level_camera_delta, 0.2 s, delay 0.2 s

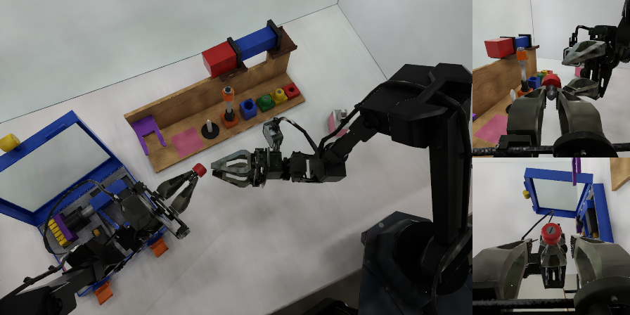R -46 613 205, -100 0 1, 0 100 -4, 45. L -101 615 184, 68 0 74, 74 1 -68, 11. Camera 763, -1 94 35, 100 1 0

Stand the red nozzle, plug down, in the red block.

R489499500501499499499 L500500500500500500489
